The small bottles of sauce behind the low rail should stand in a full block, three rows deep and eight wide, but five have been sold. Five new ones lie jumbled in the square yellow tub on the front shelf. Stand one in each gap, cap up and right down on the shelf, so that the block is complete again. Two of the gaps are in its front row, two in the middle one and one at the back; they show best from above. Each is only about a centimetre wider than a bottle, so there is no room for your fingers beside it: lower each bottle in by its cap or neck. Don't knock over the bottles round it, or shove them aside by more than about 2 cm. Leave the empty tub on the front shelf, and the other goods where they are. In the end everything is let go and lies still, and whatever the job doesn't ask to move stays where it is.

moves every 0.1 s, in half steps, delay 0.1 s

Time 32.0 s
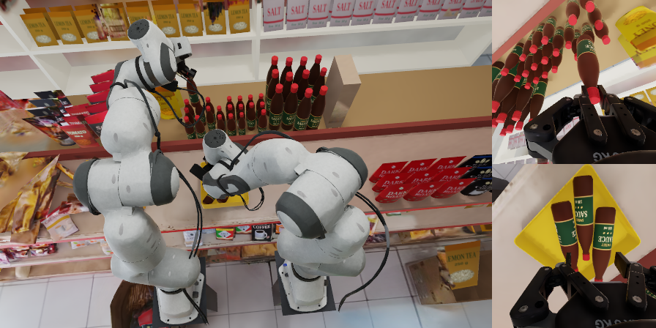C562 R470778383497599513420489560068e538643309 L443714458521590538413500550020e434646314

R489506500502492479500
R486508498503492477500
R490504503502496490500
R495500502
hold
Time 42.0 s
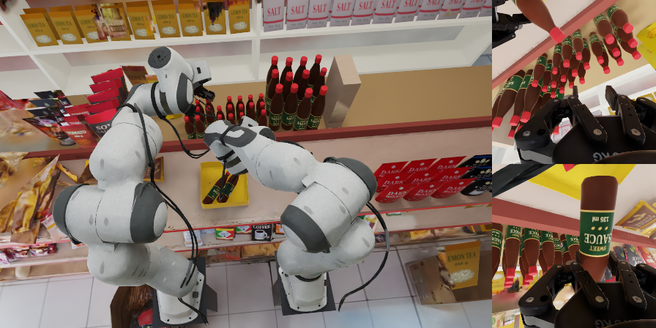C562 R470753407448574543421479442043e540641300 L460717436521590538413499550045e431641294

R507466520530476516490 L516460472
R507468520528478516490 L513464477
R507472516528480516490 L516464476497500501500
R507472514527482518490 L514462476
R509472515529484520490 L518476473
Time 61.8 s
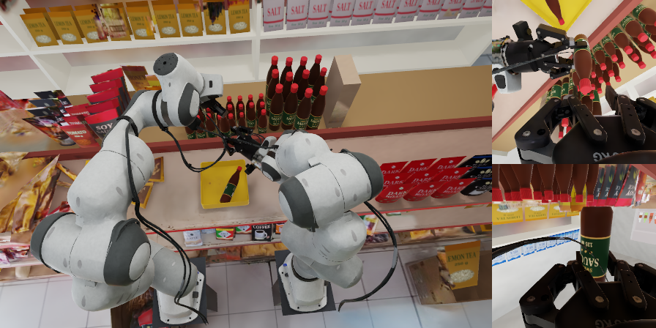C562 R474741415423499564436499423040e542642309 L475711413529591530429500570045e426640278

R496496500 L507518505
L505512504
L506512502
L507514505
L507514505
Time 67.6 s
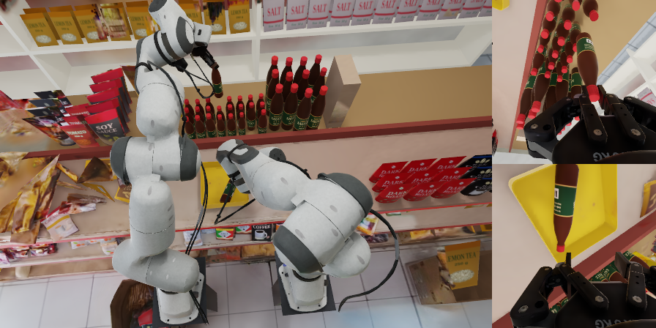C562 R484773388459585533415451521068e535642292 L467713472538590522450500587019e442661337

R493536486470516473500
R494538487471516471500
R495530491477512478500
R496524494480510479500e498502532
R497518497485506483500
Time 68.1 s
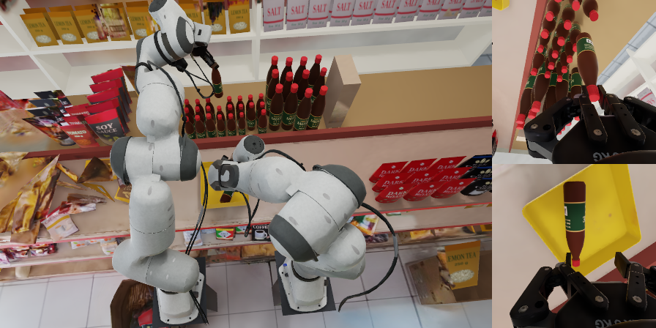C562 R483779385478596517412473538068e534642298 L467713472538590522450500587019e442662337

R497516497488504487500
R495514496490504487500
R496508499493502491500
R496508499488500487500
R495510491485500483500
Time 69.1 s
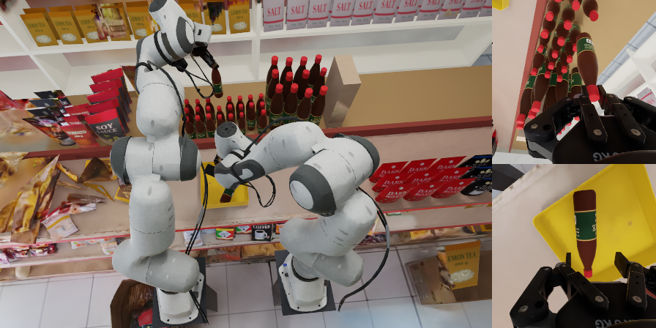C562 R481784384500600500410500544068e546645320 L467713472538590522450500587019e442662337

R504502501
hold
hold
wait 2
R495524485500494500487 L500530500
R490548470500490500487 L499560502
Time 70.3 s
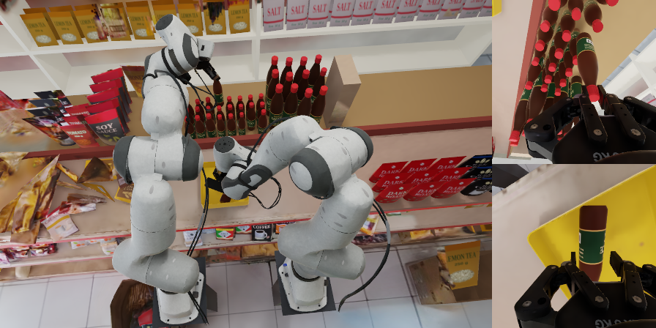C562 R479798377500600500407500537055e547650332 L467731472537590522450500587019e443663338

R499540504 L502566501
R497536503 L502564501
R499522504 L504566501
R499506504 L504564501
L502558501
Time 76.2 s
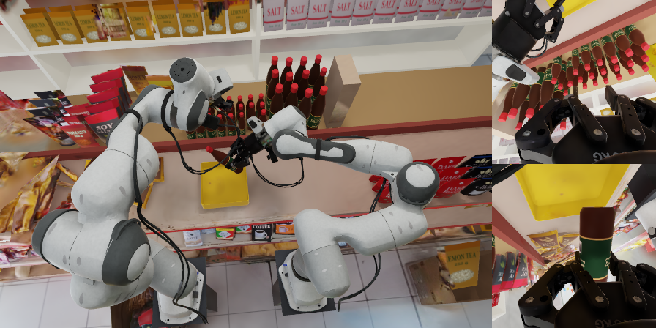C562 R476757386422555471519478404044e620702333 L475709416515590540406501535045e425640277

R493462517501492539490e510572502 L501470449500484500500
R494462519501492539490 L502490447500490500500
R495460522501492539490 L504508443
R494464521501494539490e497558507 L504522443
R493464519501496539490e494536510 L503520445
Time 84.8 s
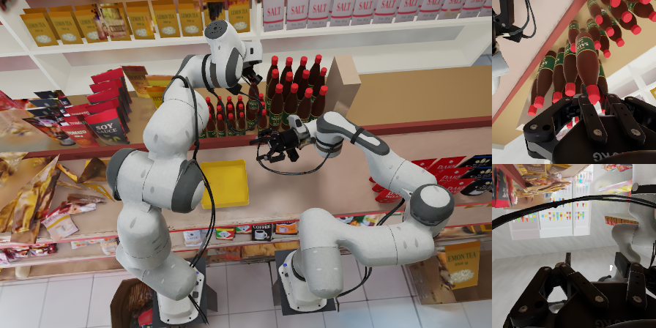C562 R502741390406499465535500406069e629708317 L506714450532590530430501571021e448649317

L493570506
L499564502
L501560498
L500568500
L501570503
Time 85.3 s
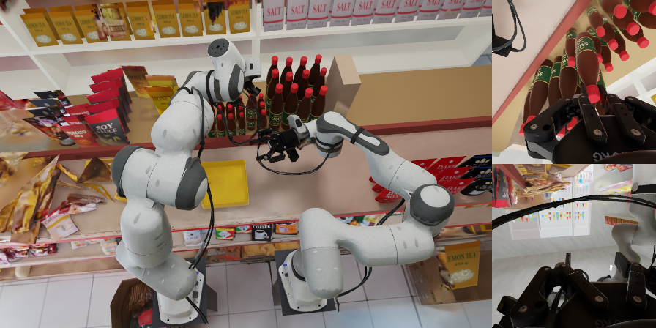C562 R502741390406499465535500406069e629708317 L505731451530590531429500570021e450651320

L499566502
L499564502
L499566502
L500564500
L500558500
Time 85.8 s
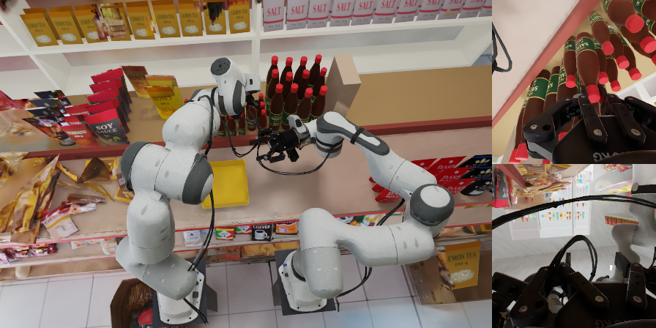C562 R502741390406499465535500406069e629708317 L505751451530590531429500570021e452654325

L500536500
L499528502
L500526500
L500528500
L500522500
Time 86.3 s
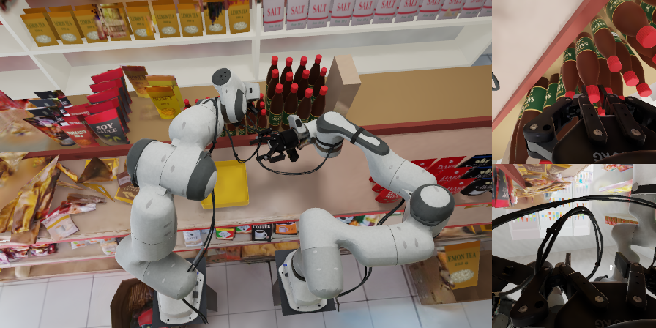C562 R502741390406499465535500406069e629708317 L505760451530590531429500570021e454657328

L500514500
L498514499
L500516500
L500516500
L499514502
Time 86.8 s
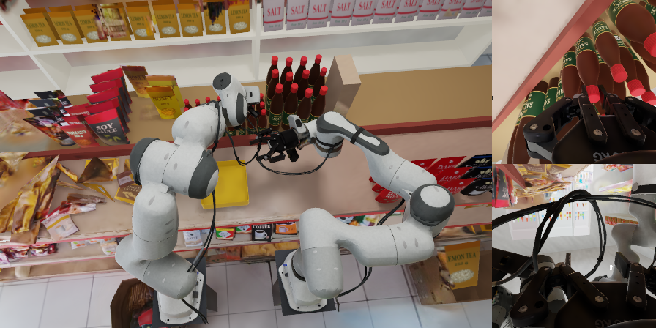C562 R502741390406499465535500406069e629708317 L505764451530590531429500570021e455658329

L500508500
hold
hold
hold
hold
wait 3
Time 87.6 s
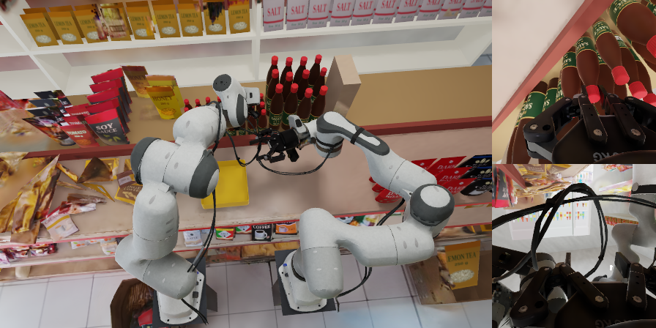C562 R502741390406499465535500406069e629708317 L505765452531590531429500570021e455659330

hold
L498502499499500502525
L498502499499500502525
L498502499499500502525
L499496502500500500516
L499472502500500500506
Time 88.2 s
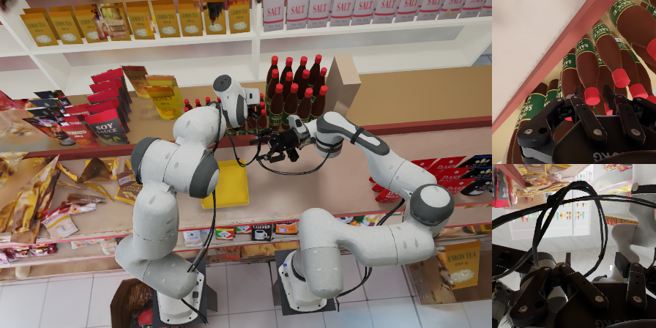C562 R502741390406499465535500406069e629708317 L505766451530590531429500570042e455658329

L500452500
L490420487500492500500
L479406477500484500500
L464404460499476502500
L457408452497468503500
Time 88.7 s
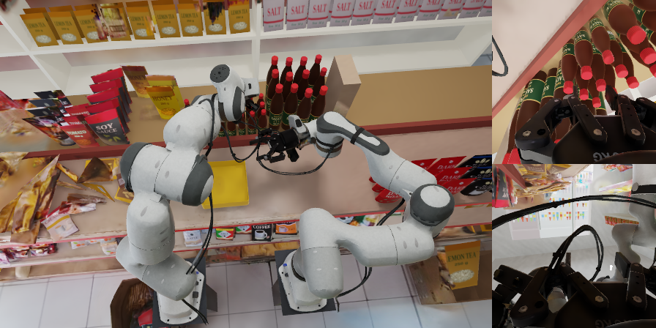C562 R502741390406499465535500406069e629708317 L502748449528590534423500564045e451652321

L451412450497466503500
L456412450499466502500
L453412451499466502500
L453412451499466502500
L464430462499474502500
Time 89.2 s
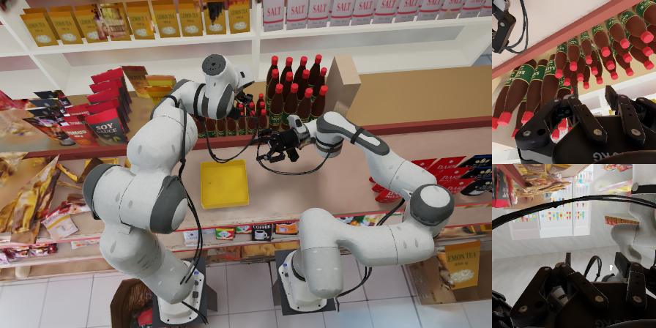C562 R502741390406499465535500406069e629708317 L490724437516590540407500537045e440643303

L473450472499480502500
L490482487499490502500
L497496497
hold
hold
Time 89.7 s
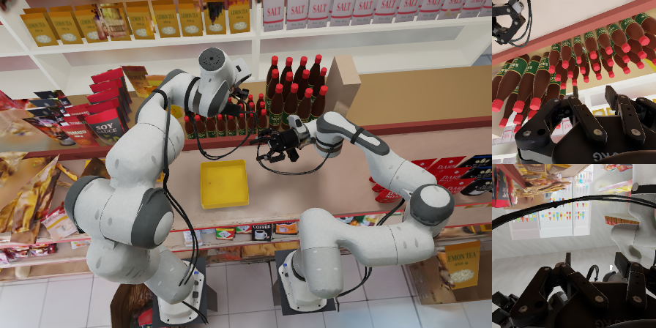C562 R502741390406499465535500406069e629708317 L486715432510591541403499526045e435641296

hold
hold
hold
hold
hold
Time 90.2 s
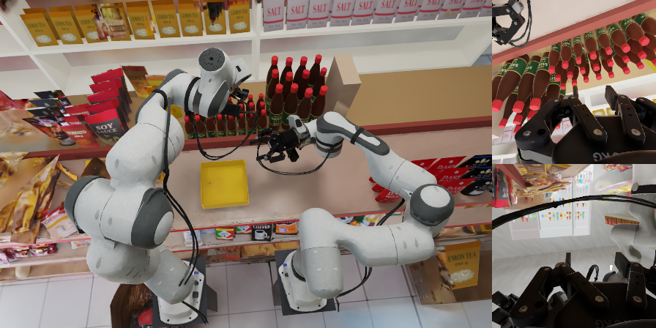C562 R502741390406499465535500406069e629708317 L485715432510591541403499526045e435641296

hold
hold
hold
hold
hold
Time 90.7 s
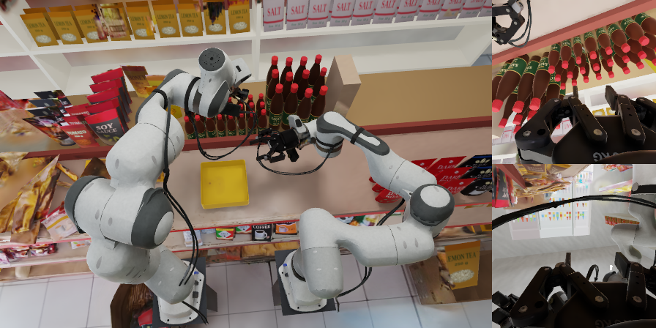C562 R502741390406499465535500406069e629708317 L485715432510591541403499526045e435641296

hold
hold
hold
hold
hold
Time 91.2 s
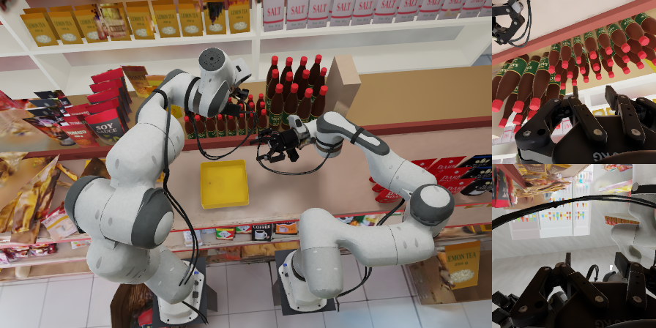C562 R502741390406499465535500406069e629708317 L485715432510591541403499526045e435641296

done
